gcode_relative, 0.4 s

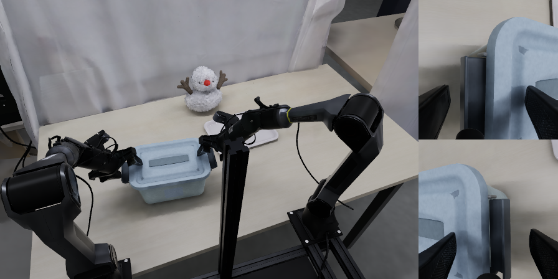R 258 -61 133, 32 46 -83, -7 -86 -50, 76. L 285 199 128, 28 -51 -81, -7 -85 52, 79. Camera -323 118 838, 66 -20 -72, -29 -96 0

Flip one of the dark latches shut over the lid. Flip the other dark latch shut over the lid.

T1 G91 G1 X-0.2 Y-0.4 Z-0.7 A0.0 B0.0 C0.0 S75.8
T2 G91 G1 X0.3 Y-0.1 Z0.2 A0.0 B0.0 C0.0 S79.5
